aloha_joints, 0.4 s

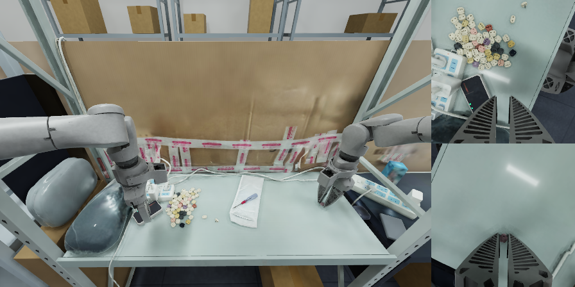R joints 51 -58 -135 -71 8 18 57, 523 -428 23, 0 1 -100, 90 44 1, 16. L joints -35 67 95 -126 -29 79 -54, 424 263 85, -1 -1 -100, -94 -35 1, 25. Base. Camera 50 26 629, 84 0 -55, -1 -100 0
[-0.619, 1.161, 1.667, -2.200, -0.508, 1.370, -0.939, 0.21, 0.893, -1.016, -2.348, -1.246, 0.147, 0.310, 1.003, 0.14, 0.000, 0.000, 0.000]

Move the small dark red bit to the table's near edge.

[-0.775, 1.061, 1.803, -2.091, -1.026, 1.382, -0.493, 0.21, 1.042, -1.079, -2.376, -1.618, 0.140, 0.034, 1.064, 0.09, 0.000, 0.000, 0.000]
